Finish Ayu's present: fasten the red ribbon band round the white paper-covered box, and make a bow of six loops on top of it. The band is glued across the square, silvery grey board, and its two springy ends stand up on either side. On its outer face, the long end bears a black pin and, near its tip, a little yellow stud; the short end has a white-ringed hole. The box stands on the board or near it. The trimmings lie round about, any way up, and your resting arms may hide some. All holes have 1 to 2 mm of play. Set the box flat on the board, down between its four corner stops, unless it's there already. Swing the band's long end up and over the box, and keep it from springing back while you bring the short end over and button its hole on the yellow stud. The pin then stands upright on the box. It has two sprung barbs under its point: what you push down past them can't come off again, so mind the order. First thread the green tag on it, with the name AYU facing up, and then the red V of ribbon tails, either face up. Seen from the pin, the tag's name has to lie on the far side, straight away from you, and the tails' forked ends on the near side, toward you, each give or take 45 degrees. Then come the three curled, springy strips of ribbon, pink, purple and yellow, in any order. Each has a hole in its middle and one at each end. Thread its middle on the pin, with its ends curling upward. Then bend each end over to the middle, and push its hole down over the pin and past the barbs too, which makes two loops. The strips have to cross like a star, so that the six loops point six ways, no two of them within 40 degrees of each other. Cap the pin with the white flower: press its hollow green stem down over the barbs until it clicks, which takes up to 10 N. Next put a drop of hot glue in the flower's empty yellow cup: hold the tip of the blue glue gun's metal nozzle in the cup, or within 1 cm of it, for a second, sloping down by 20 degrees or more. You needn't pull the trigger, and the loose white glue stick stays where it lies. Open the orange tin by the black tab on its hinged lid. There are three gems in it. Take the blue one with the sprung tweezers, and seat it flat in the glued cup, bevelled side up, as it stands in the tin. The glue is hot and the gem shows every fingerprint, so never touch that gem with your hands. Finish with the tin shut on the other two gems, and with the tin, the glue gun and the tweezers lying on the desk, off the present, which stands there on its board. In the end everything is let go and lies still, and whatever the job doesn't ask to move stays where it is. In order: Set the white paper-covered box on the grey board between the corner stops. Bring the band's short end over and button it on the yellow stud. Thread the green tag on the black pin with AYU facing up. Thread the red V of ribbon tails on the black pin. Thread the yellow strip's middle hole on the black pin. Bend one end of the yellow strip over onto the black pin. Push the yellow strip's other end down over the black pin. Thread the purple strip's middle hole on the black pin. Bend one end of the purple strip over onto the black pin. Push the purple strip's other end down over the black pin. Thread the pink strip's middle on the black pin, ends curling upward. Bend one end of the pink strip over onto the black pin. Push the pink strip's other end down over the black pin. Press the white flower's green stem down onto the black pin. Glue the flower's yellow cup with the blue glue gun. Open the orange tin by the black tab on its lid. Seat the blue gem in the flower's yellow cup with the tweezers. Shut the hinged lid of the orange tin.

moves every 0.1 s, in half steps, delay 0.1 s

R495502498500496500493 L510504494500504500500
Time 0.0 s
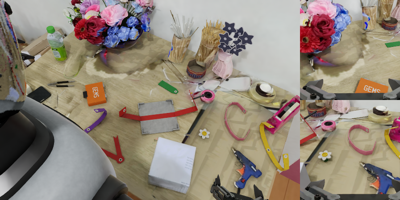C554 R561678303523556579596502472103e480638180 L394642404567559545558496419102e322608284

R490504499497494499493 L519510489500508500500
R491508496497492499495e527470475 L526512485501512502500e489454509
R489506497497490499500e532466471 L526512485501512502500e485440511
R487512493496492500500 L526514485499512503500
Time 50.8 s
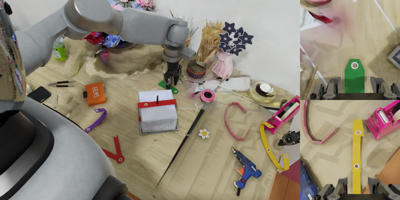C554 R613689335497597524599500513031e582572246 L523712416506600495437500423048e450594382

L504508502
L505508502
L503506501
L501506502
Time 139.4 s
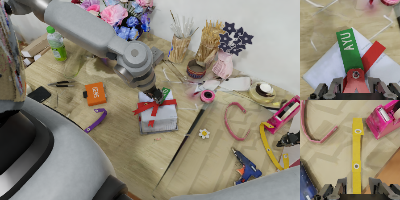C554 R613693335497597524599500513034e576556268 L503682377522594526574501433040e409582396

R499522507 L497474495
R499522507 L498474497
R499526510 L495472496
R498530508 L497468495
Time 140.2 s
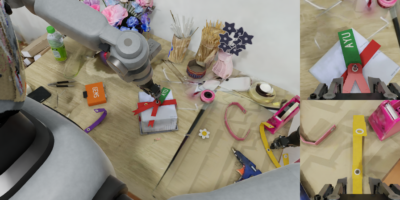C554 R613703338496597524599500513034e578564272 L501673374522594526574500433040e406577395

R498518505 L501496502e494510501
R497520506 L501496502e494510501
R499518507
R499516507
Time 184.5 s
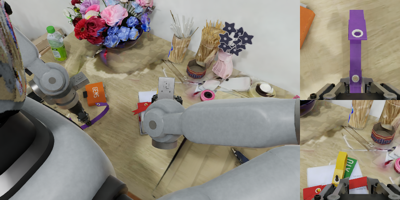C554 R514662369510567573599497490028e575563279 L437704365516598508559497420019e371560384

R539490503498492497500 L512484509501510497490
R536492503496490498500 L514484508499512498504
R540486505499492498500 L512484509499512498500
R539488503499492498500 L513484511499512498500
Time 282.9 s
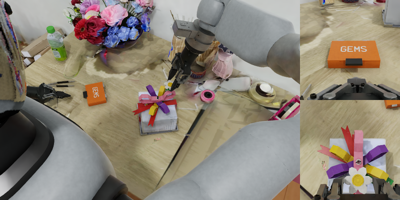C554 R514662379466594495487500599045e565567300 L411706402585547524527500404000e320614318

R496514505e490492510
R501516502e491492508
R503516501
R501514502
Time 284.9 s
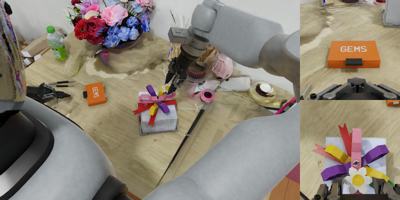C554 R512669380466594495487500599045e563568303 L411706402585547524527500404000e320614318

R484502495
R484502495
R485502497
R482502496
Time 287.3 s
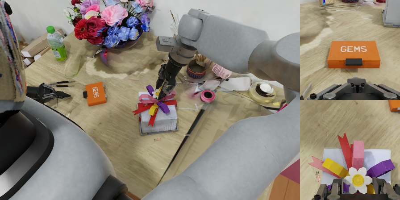C554 R504675378466594495486500599045e563572306 L411706402585547524527500404000e320614318

R499512498
R499514498
R499514498
R499512498e504520500
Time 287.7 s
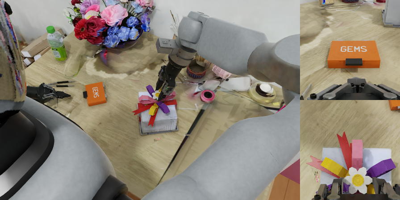C554 R504677379466594495487500599045e563574306 L411706402585547524527500404000e320614318

R499508498e504518500
R499508498
R500500500
hold
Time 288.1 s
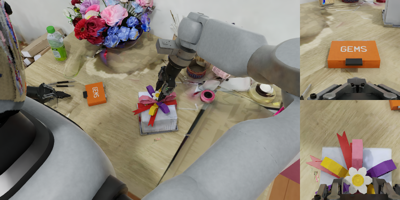C554 R504678379466594495486500599045e563575306 L411706402585547524527500404000e320614318

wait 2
R500498500
R500494500
R500492500
R500490500
R500492500
R500494500
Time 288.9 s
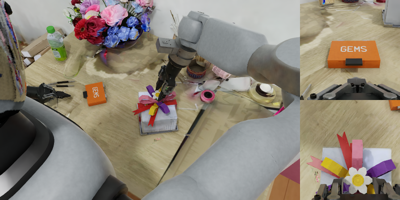C554 R504677379466594495487500599045e563575306 L411706402585547524527500404000e320614318

R500496500
R500496500
R500496500
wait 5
R498500501
R498504501
R498504501500500500514
R498504501500500500513
R500504500500500500510
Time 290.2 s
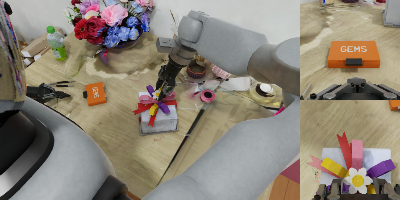C554 R503676379466594495487500599055e563575306 L411706402585547524527500404000e320614318

R502506499
R500506500
R502506499
R502504499
R512470500
R522436502
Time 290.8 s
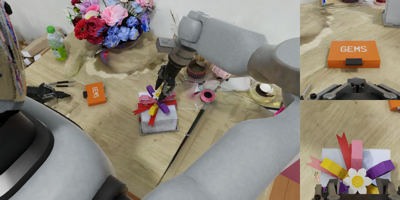C554 R504675378466594494486501599057e563574305 L411706402585547524527500404000e320614318

R532424505
R537434500
R540464489506516506500
R540482485510532513500
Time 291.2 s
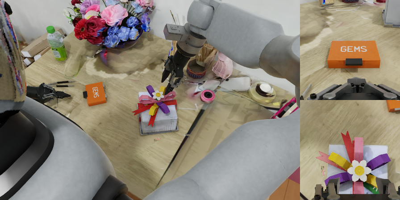C554 R510664378466594496489500599057e566569300 L411706402585547524527500404000e320614318

R542504469508536514500
R540512466508534514500
R540518461506534515500e550542401
R542518460507534517500e545548396
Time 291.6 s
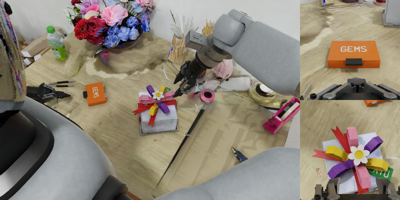C554 R520665373458589514518493598057e577573280 L411706402585547524527500404000e320614318

R541516463509534516500
R542516465508534514500
R539516464506534515500
R539518464507534517500
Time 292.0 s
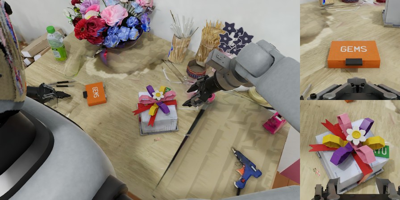C554 R529668368454584529540490591057e583580262 L411706402585547524527500404000e320614318

R538520462508534514500e506544398
R536524461508534514500e498542400
R527526462505536509500
R524528461502538503500
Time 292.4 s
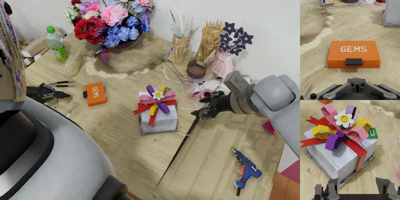C554 R539673361459578548566489574057e583588241 L411706402585547524527500404000e320614318

R512528461501536502500
R511532459499536503500
R510536457499536503500
R512538456499538503500
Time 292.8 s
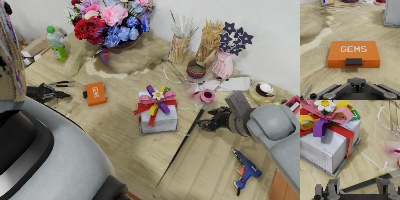C554 R543678355471577557582489556057e581591229 L411706402585547524527500404000e320614318

R509538456499538503500
R508538457499536503500
R508538457499536503500
R510538457501536502500
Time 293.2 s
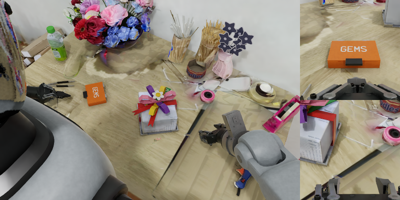C554 R549687347491576564596489526057e578593219 L411706402585547524527500404000e320614318

R509534456501536502500
R508532454499536503500
R514526451497536506500
R518524446495536507500
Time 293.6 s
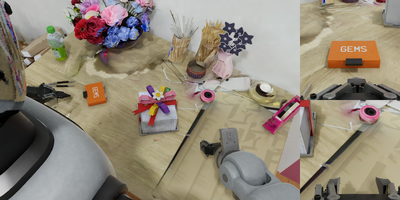C554 R553693338508576565600491499057e576594214 L411706402585547524527500404000e320614318

R527518441495536507500
R525514438493534508500
R532510438493536508496
R530506439493536508500
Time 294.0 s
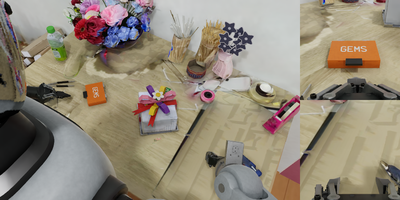C554 R560696326520579557596495473056e574592209 L411706402585547524527500404000e320614318

R532506438493536508495
R531506441493536508500
R517504465496522505500
R513502470498518504500
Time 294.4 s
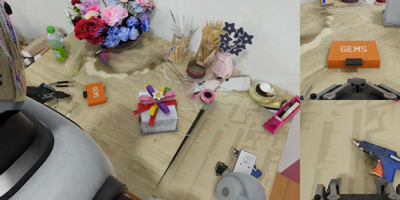C554 R566697316528583549588498453052e571591204 L411706402585547524527500404000e320614318

R518504462498522505500
R520504461496522505500
R511504478498512504500
R507500487499510503495
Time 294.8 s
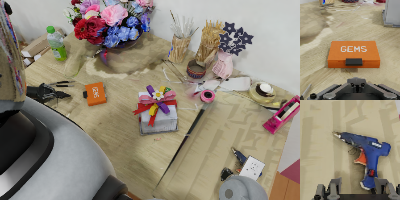C554 R570698310532585542581499441052e569590202 L411706402585547524527500404000e320614318

R511500482499512503495
R512498484498512501500
R510498485498510501500
R505498493501506502500
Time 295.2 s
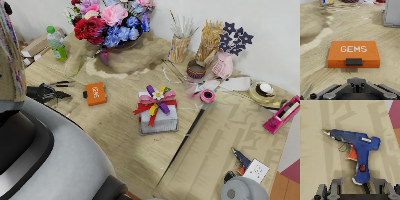C554 R572699306534586538576499435048e569590200 L411706402585547524527500404000e320614318

R507498492501506502500
R507498492501508502500
R508498491500508500500
R507498492498506501500
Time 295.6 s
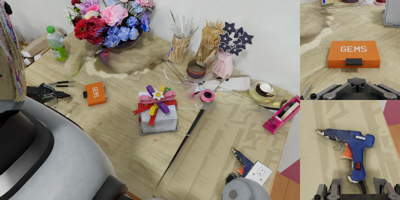C554 R573699304535586537572500431048e568589200 L411706402585547524527500404000e320614318

R502498496
R503496501
hold
hold
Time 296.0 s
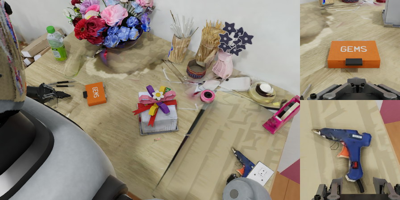C554 R574699303535587535571500430048e568589200 L411706402585547524527500404000e320614318

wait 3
R508522514
R515540522
R511538515
R510532510
R510530513
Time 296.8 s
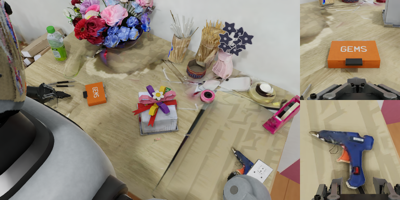C554 R576705307535587536571500430048e572591206 L411706402585547524527500404000e320614318

R508530509
R503524505
R503520505
R505518504
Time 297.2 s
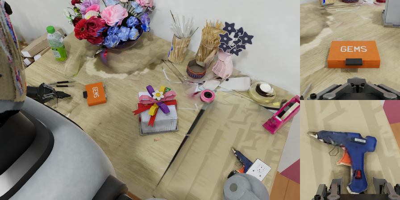C554 R578709309535587536571500430048e574593209 L411706402585547524527500404000e320614318

R504516502
R503516501
R502516503
R502516503
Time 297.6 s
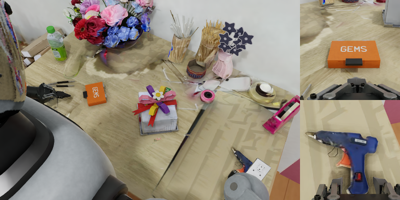C554 R579711310535587536571500430048e575594211 L411706402585547524527500404000e320614318

R501514502
R499510498
R496506498
R497504499500500500462
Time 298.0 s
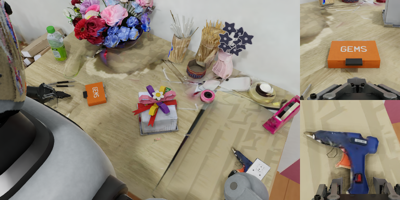C554 R580712310535587535571500429048e575594212 L411706402585547524527500404000e320614318

R497504499500500500462
R497502499500500500472
R499502498500500500482
R499502498500500500481
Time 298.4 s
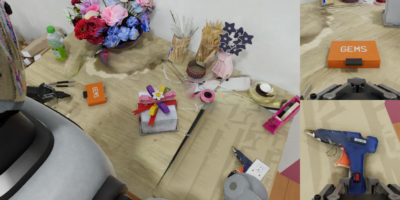C554 R579712310535586536571500429029e576595213 L411706402585547524527500404000e320614318

R499502498500500500481
hold
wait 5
R497480502
R495456507
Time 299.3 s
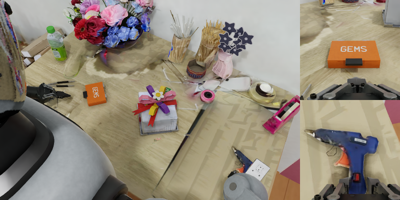C554 R579712310535587535571500429029e575594212 L411706402585547524527500404000e320614318

R494436522501498497490
R494430533503496494490
R478422551499484489490
R468414566491472484490
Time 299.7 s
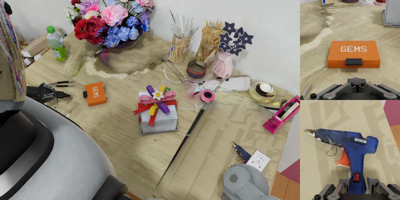C554 R577701313537587533574495433029e576593213 L411706402585547524527500404000e320614318

R459408583491468480490
R457410582493468479490
R451410580494466481490e524514571
R453408579494466481490e522510575
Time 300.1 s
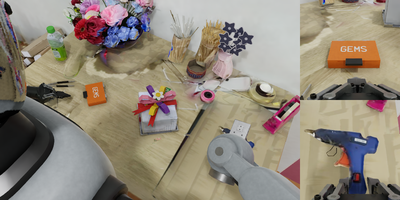C554 R568685327541585534585478452029e580594225 L411706402585547524527500404000e320614318

R449410577495466482490
R448408575495466482490
R451406576496466481490
R451404576496464481490
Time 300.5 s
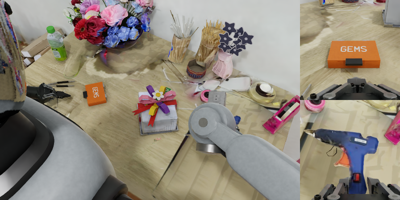C554 R558669340542582538590465476029e583591242 L411706402585547524527500404000e320614318

R452406573496466481490e502428593
R453404575496466481490e490378595
R458424563495470480490
R462442554495474480490
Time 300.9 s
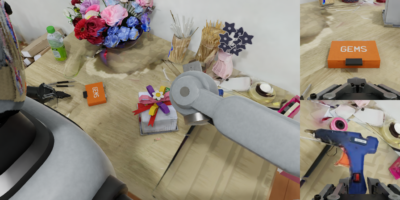C554 R548655351541580543590456497029e583578258 L411706402585547524527500404000e320614318

R468464537497478486490e464396557
R468472532496478484490e460408555
R464484530495480482490
R461488529496480484490
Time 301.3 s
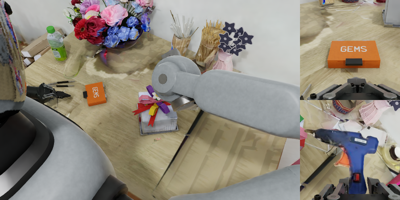C554 R540649358542578547583447514029e576559271 L411706402585547524527500404000e320614318

R479492516498490492490e466446529
R486490515499492494490e464448522
R484490516500492491490
R482492517501490493490
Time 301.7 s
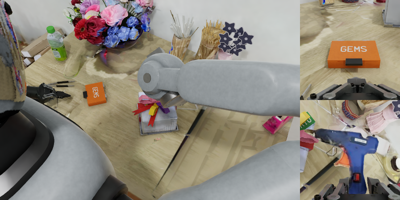C554 R534649361543577548578442523029e569549279 L411706402585547524527500404000e320614318

R485494513500492496490e464456518
R486494512498494497490e456444516
R493488513501494493490
R493492511502496495490
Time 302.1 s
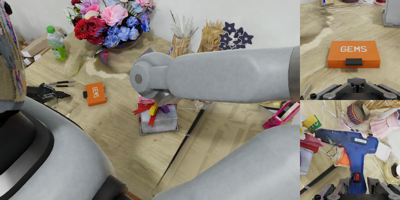C554 R531649363543576549575440528029e561541284 L411706402585547524527500404000e320614318

R490494510500496496490e461458513
R488494511500494496490e451448511
R499488510
R501492506
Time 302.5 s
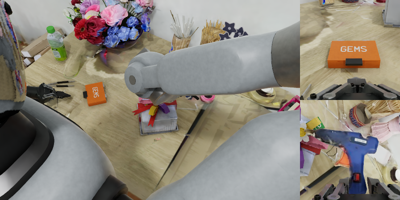C554 R529649364543575550572438531029e556536287 L411706402585547524527500404000e320614318

R500494504e487484498
R498494505e487484498
R501492506
R500492504
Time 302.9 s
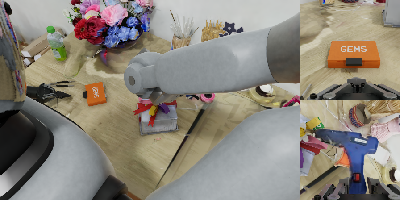C554 R529649364543575550572438531029e554534287 L411706402585547524527500404000e320614318

R500494504
R499496503
hold
hold
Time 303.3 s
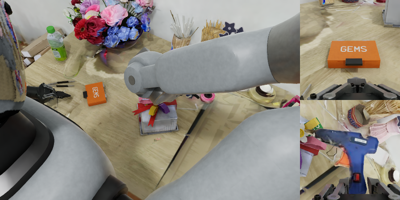C554 R529648365543575550572438531029e554534287 L411706402585547524527500404000e320614318

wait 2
R498508501
R499518503
R502524499e478490517
R505522497e474482515
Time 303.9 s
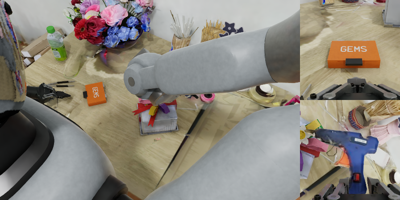C554 R528651365542575550573439531029e553534288 L411706402585547524527500404000e320614318

R506514499
R504514500
R503516498
R503516498e490498510
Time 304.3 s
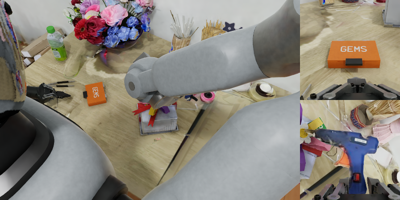C554 R528653365543575551572438531029e550533291 L411706402585547524527500404000e320614318

R503514498e489496509
R504506500
R504502500
R503502498
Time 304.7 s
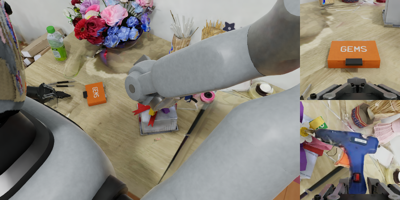C554 R528655365543575550572438531029e549533292 L411706402585547524527500404000e320614318

R503502498
R503502498
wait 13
R503474498
R504448495
R520454486508514509490
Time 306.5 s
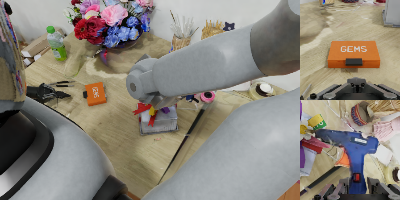C554 R530650365543575549572438531029e550531288 L411706402585547524527500404000e320614318

R535478473512526516490
R549498461513532518490e526496444
R550504458513532518490e527500446
R551520455510528517490
